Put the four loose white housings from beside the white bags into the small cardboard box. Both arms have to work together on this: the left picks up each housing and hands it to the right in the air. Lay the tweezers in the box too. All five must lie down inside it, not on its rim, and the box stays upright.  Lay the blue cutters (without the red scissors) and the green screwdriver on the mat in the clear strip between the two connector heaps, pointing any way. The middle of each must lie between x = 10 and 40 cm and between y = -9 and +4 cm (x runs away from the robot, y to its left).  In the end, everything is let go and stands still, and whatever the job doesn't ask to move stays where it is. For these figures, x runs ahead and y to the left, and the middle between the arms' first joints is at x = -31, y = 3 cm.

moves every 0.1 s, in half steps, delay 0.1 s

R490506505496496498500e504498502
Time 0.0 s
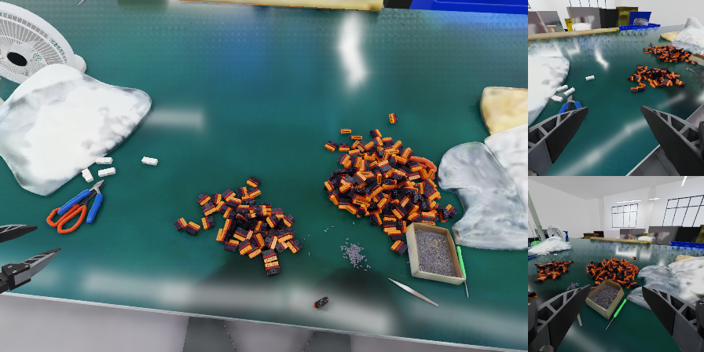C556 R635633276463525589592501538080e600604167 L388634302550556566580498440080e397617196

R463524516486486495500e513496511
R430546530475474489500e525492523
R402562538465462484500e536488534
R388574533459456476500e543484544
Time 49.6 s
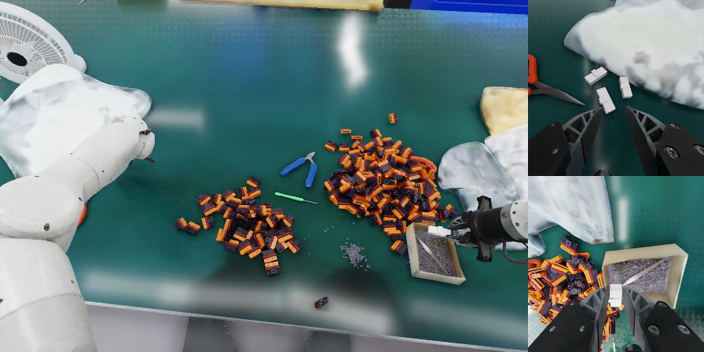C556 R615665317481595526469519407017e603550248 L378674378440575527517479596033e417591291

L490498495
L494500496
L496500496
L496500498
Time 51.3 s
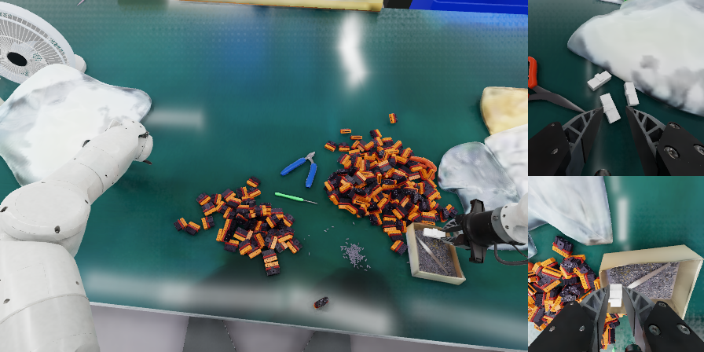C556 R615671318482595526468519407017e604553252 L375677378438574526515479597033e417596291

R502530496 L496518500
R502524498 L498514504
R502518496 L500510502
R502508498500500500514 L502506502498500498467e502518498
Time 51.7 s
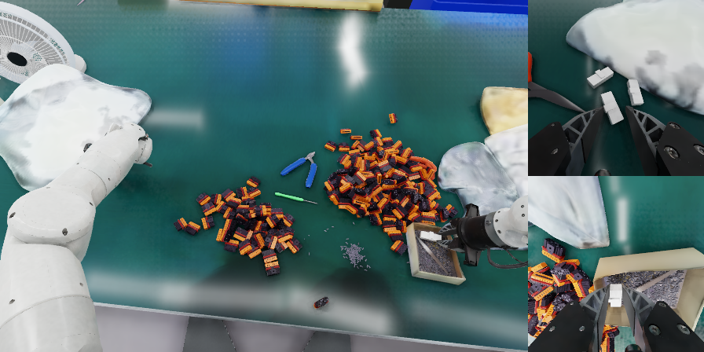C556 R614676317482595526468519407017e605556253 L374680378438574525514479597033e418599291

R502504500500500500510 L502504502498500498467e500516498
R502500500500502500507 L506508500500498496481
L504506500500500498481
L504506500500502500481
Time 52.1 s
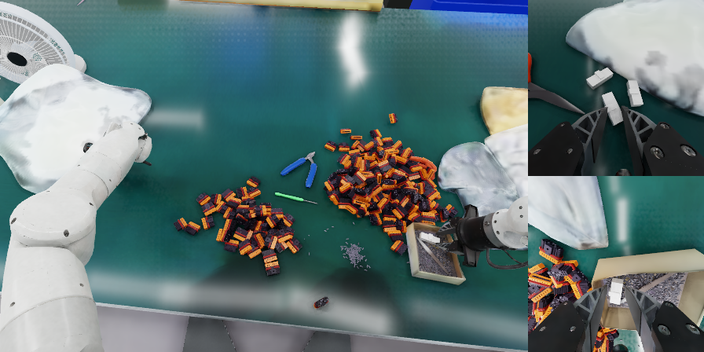C556 R614676317482595525468519407027e605556253 L374679378438575525514479597020e418601291

L504506500
R502482500 L510488497
R502464500 L516470497500506498490
R483444511500492498500 L546446493502520502490
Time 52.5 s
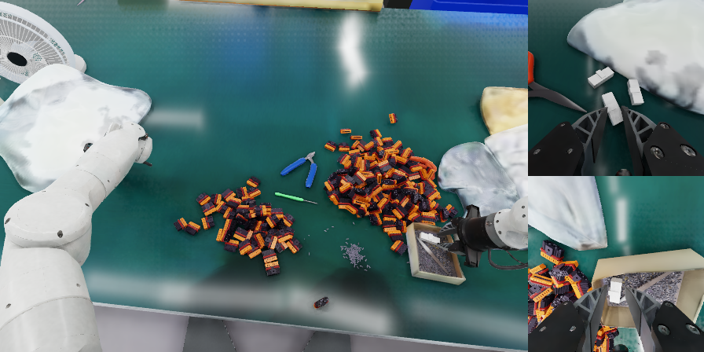C556 R615673316482595525467518407027e604554252 L375677378439575526516480597020e414598288

R465432520500486498500 L573434488504530504490
R444426529502478496514 L595434484504538502490e435456448
R430426534502472496514 L595432484504538502490e447466451
R424428535502468496508 L595432484504536502490
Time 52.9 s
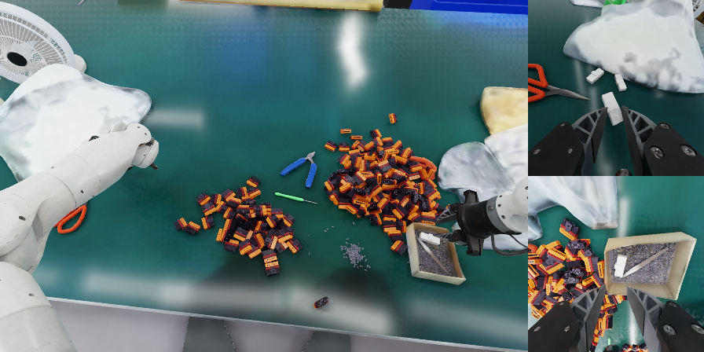C556 R604660321480595522480518404039e599547251 L391664374444572541538479590020e403589280

R428430534500468496500 L595430486504538502490
R426430532500470494500 L591432483504538502490
R426428534502470494500 L589430483504536504490
R426428532500470496500 L591430483504536504490
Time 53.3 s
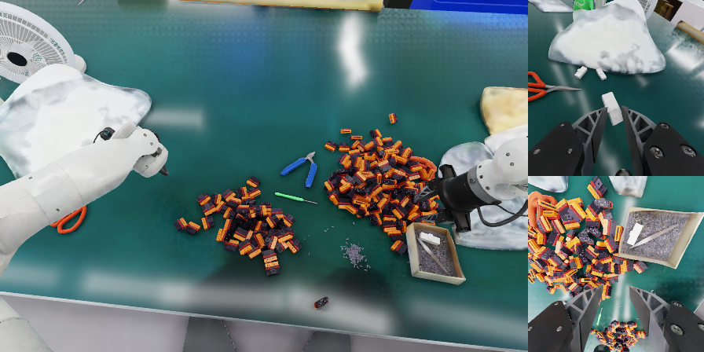C556 R589646327478596517502518402040e591541253 L409650371455570556561478576020e397583273

R428430534500472496500 L591430483504538504490
R428432534502470494500 L589430483504536504490
R426432534502470494500 L591428483504536504490
R426430534500470496500 L591428483504538504490
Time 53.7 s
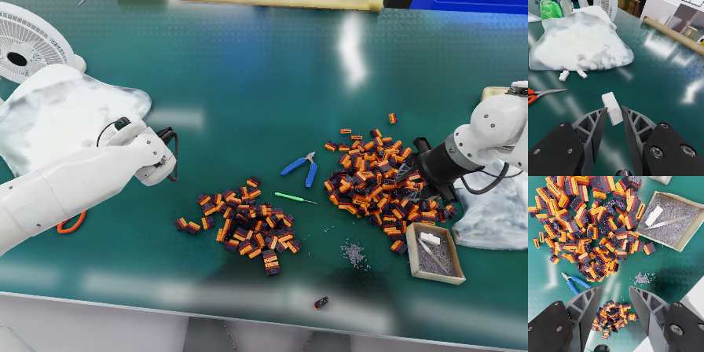C556 R574632333477597512523518404040e583537255 L427637367469567567579479558020e394580268

R426432532500470496500 L589428483506536504490
R442450527500476496500 L571442486506528502490
R455464521500482496500 L555456489504522502490
R479484509500492498500 L528476494494538532490e504476500
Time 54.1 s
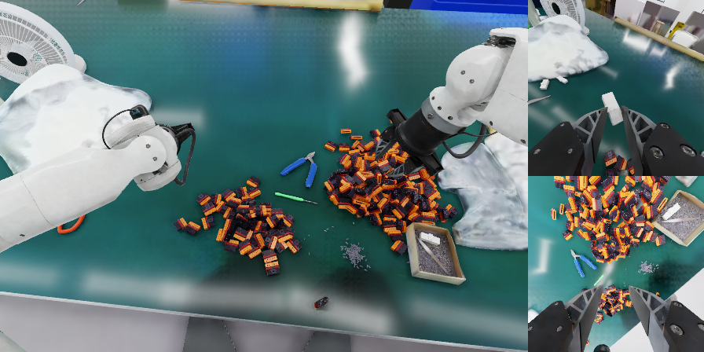C556 R562621338478597508540517410040e578536258 L442626364482565574590479540020e394577267

R492496504 L512490499486558563490e508472502
L502498502484564575490
L502498502484564573490
L502500498482564573490
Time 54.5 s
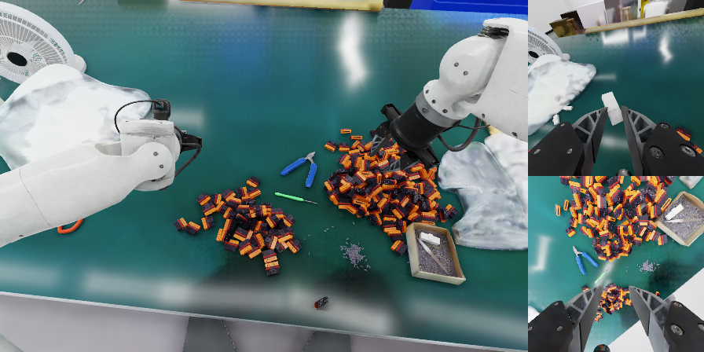C556 R561620339478597508540517410040e576536259 L443624364483564575595531495020e395573267

L502500498484562573490
L502500498484562573490
L502502498482562573490
L498502498488534541490e514458495
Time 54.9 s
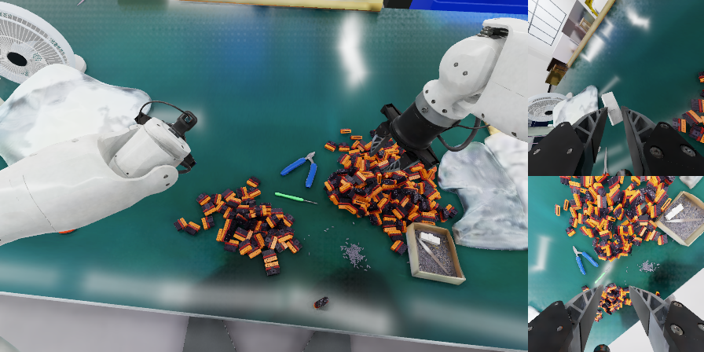C556 R561620339478597508540517410040e576536259 L444624364484564575554569452020e396569266

L494498498497508512490e508476496
L498496500
hold
hold
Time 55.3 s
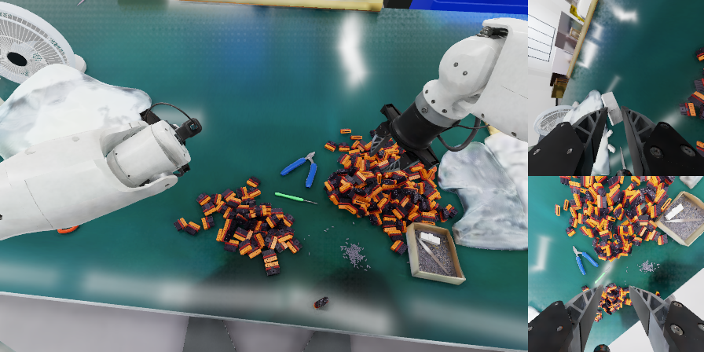C556 R561620339478597508540517410040e576536259 L443624364483564575548572449020e397565266

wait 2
L510502503498502498490e504498504
L537504510496508494490e513496515
L573506520493516488490e524494531
L612510526491522482490e537494544
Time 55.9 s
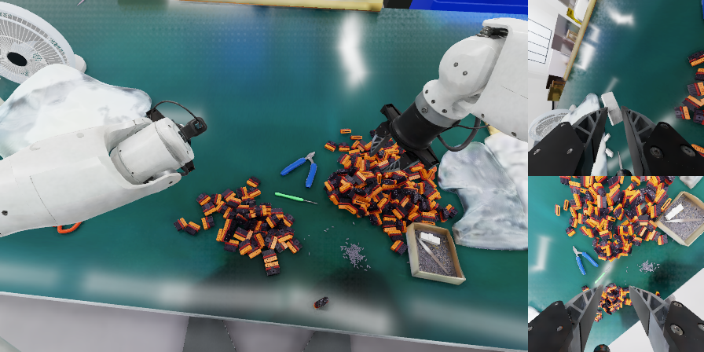C556 R561620339478597508540517410040e576536259 L451625365491567573548568444020e400565270

L650514523487530477490e549496557
L683518509482538471490e560504563
L710518492478544469490e568512568
L727516469474550467490e574522570
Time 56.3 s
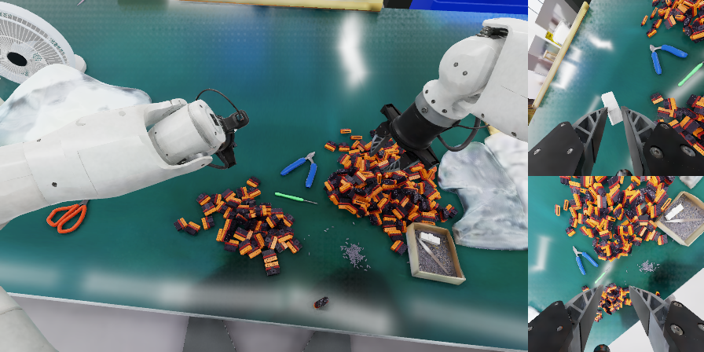C556 R561620339478597508540517410040e576536259 L488628367523575562542550424020e411565281

L733508446472554466490e578530566
L720500425472552466490e577538558
L699492410472550466490e575542550
L669486406472546470490e568542540
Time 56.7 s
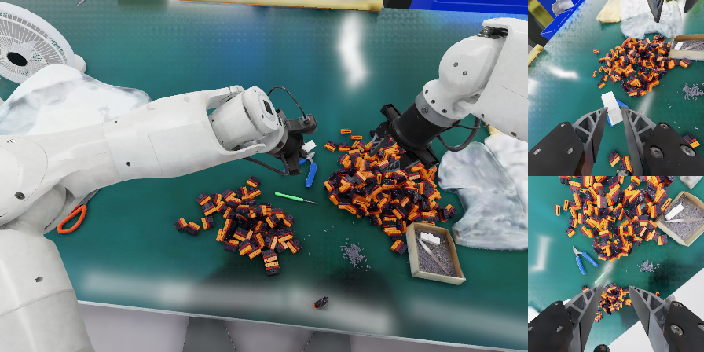C556 R561620339478597508540517410040e576536259 L534628351561574529517524404020e426571293

L631482416477538475490e558540531
L596482434483528479490e543532522
L554490463489516487490e525520511
L519496487496506494490e510510503
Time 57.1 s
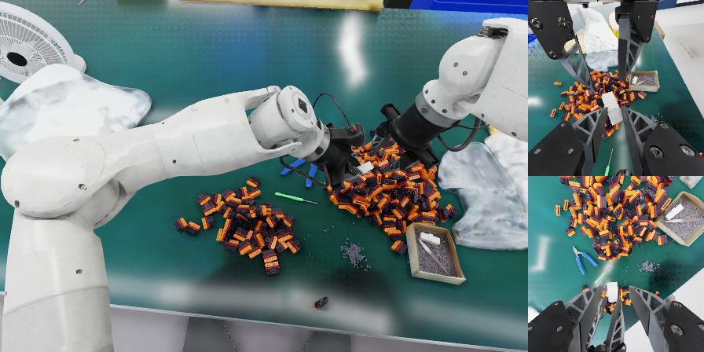C556 R561620339478597508540517410040e576536259 L554625337575566505498511401019e436577297

hold
hold
hold
hold
R500506498504500500490
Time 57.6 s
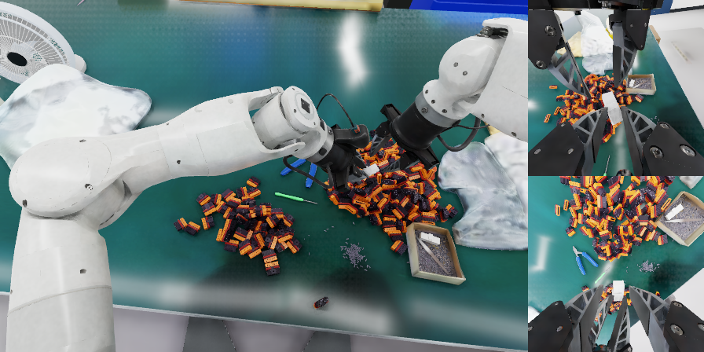C556 R561620339478597508540517410040e576536259 L555625337575566505497510401019e436578298

R500512498506498500490
R500512496506498500494
R500508496
R500506496504500502500
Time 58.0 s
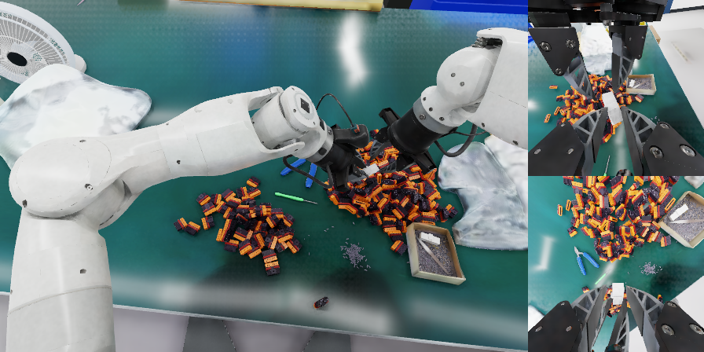C556 R560623339478597511541520411031e576536258 L555625337575566505497510401019e436578298

R502508498
R502508498
R500506498
R500504498500500500470
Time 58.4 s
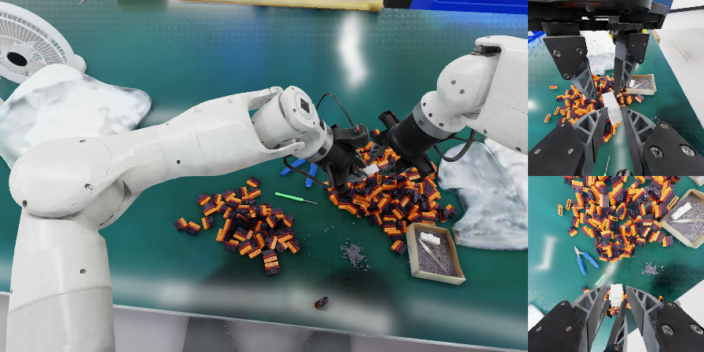C556 R560624338477597513541521411031e577535257 L555625337575566505497510401019e436578298

R502502500500500500470
R502502500500500500484
R502502500500500500484
R500498502500500500484 L502502496500502502490
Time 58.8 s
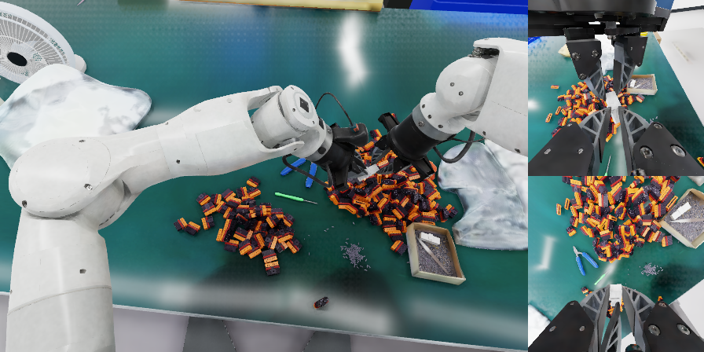C556 R561625338477597512542521411017e577535257 L555625338575565506498511401000e436578298

R500496504 L502502494
R498498502
hold
hold
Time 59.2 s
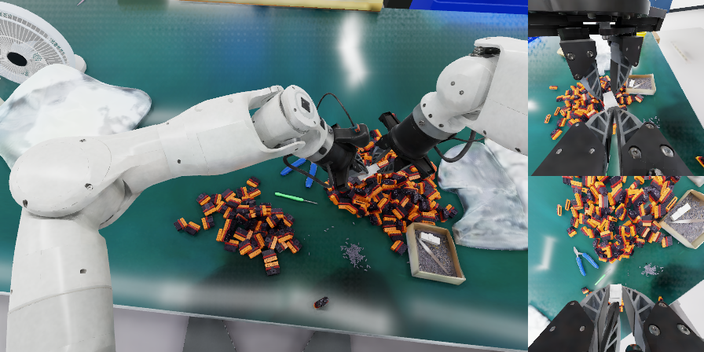C556 R561624338477597512541521411017e577535258 L555625337575566505497511401000e437577298

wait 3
L500502502500500500534
L500502500500500500534
L500500504500498500525
L498500504500498500507
hold
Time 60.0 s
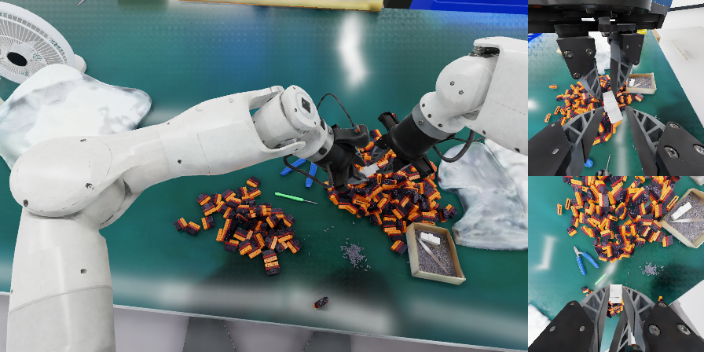C556 R560624338477597512541521411017e577535258 L555625337575566505497510401033e436577298

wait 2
L490488497
L476480497
L460468498
L452462497
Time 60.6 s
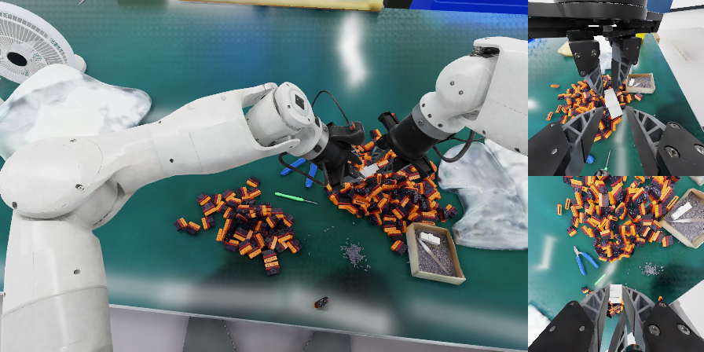C556 R560624338477597512541521411017e577535258 L550622337575566504497510401034e433576297

L470472498
L492488498
L502500496
hold
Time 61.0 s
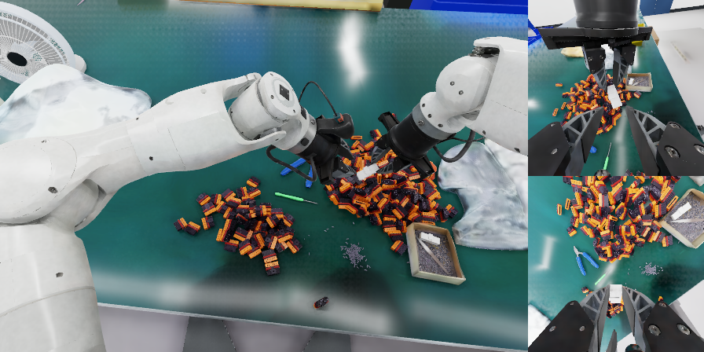C556 R560624338477597512541521411017e579537258 L546619337575566505497510401034e429575295

hold
R528516492496508502490e514506499
R594558468484530505490e548526501
R668614426466556508490e586552501
R703658372453570513490e610576496
R686672331447572513490e611586485
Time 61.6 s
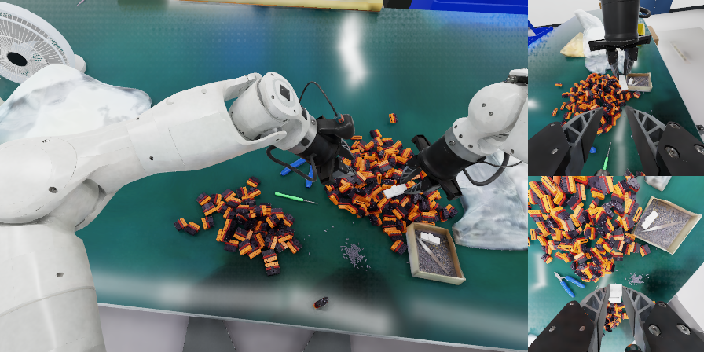C556 R590643324477597500510502401017e589543257 L546619336575566505497510401034e429575295

R640652324451562511490e593578479
R579600371467542510490e561554480
R529542444486518507490e527526490
R505510490
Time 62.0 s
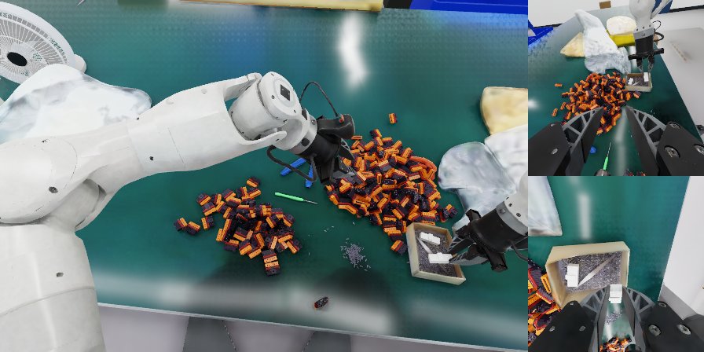C556 R609664298469594484480477405017e603554255 L546619336575566505497510401034e429575295

hold
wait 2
L498500504500498498500e498502500
L497502514498494496500e496504500
L494508534494486492500e496506500
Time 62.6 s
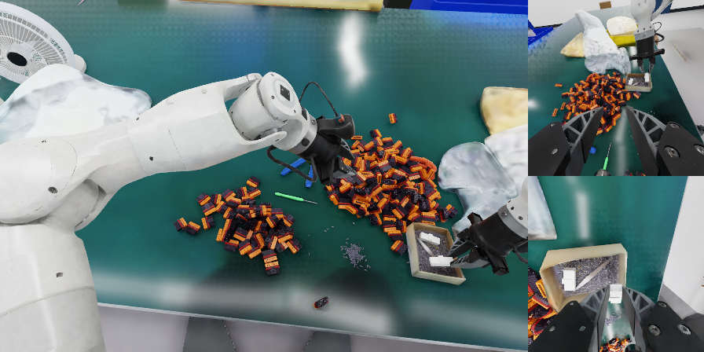C556 R609664298469594484480477405017e603555254 L547618337576565505498510400034e429575295

L487516555489478489500e496508500
L478522573489472487500e492510500
L469526592487464485500e492514500
L454534609485456483500e492516500
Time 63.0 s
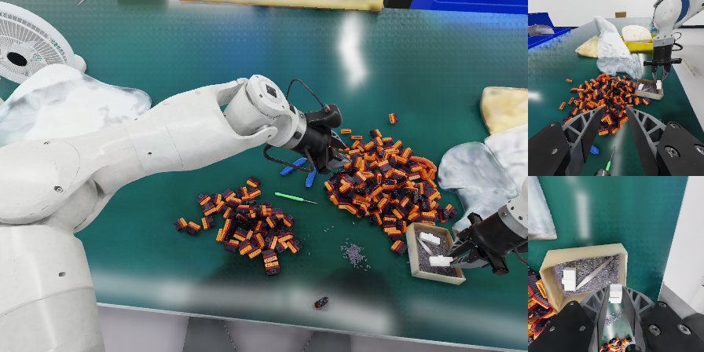C556 R609665299469594484480477405017e603555254 L544621350580558515518501402034e428577295

L435542624485448483500e490518499
L414550637485442483500e488518499
L390558647485434483500e490520499
L359570651483428487500e488520499
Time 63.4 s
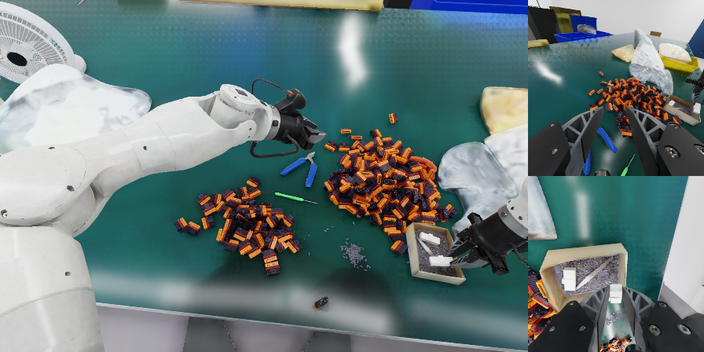C556 R609665299469594484480477405017e603555254 L528629377576550542555485418034e426580295

L328578644483424489500e488522497
L300582636487418491500e486522497
L272588617488414495500e486522497
L253592593486412499500e488522497
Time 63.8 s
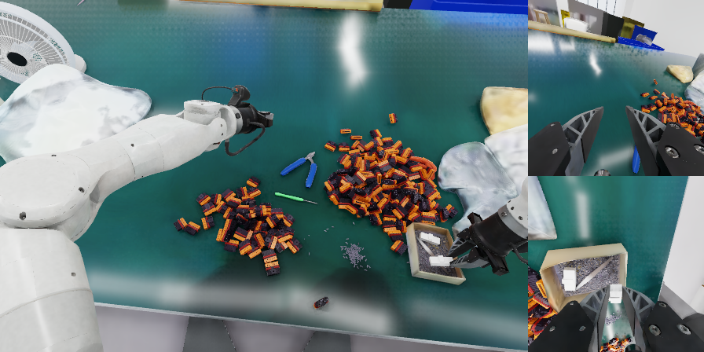C556 R609665299469594484480477405017e603555254 L490645405546551573589472463034e424584294

L237588565488412501500e488520495
L234582534488414501500e488520495
L232576502488416503500e486520495
L242566475490418505500e486518493
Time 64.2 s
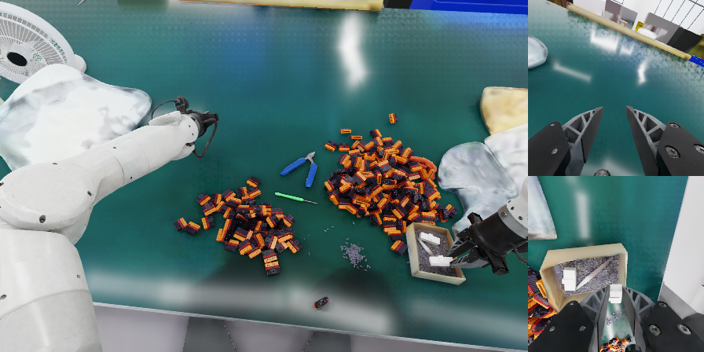C556 R609665299469594484480477405017e603555254 L437661413496558581592471525034e421587293

L263556452490424505500e488518495
L288544436490430505500e490516495
L312534429492436506500e490514495
L341526425494442504500e492514494
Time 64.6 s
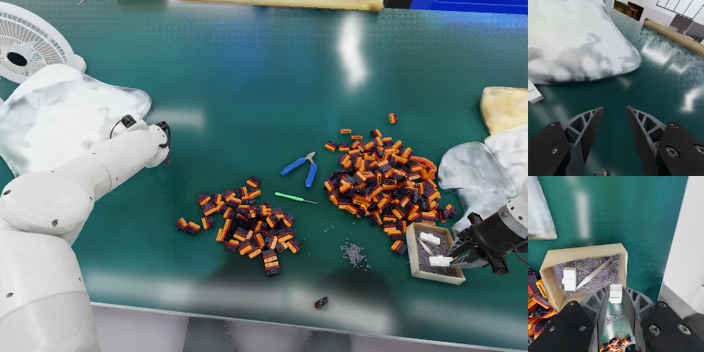C556 R609665299469594484480477405017e603555254 L394670402456562565568476569034e419590292

L372520427496450504500e492510494
L400512438496462504500e494508496
L431510452496474502500e496506496
L456504471498484502500e496504498
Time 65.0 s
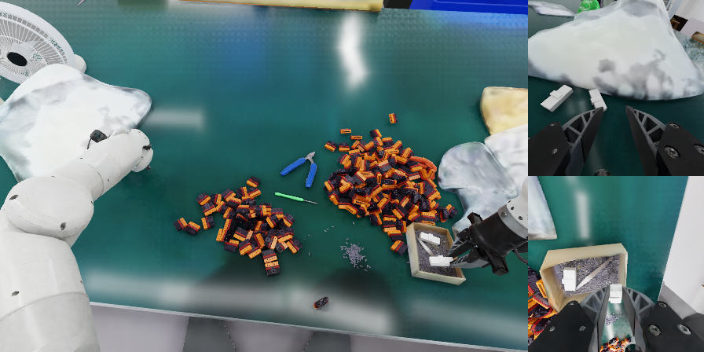C556 R609665299469594484480477405017e603555254 L374674389439563548546479586034e418592292

L479502487500492500500e498504500
L490502495
L492500496
L494500496
